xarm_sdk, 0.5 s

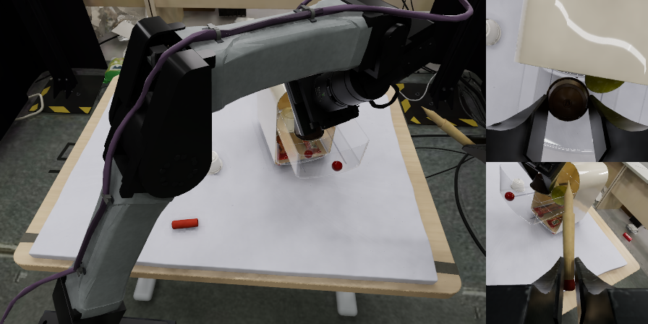R 256 -227 195, 51 86 1, 79 -47 39, 11. L 339 3 154, 62 31 -72, 47 -88 3, 44. Camera -116 73 557, 66 7 -75, 8 -100 -3
right.set_servo_cartesian([256.2, -226.7, 194.8, 88.7, -67.1, 150.7])
right.set_gripper_position(110)
left.set_servo_cartesian([339.0, 3.4, 154.0, 177.8, -44.2, 29.7])
left.set_gripper_position(432)

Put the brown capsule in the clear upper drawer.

right.set_servo_cartesian([256.2, -226.7, 195.1, 88.7, -67.1, 150.7])
right.set_gripper_position(0)
left.set_servo_cartesian([336.4, 4.5, 141.6, 180.4, -43.2, 27.4])
left.set_gripper_position(305)
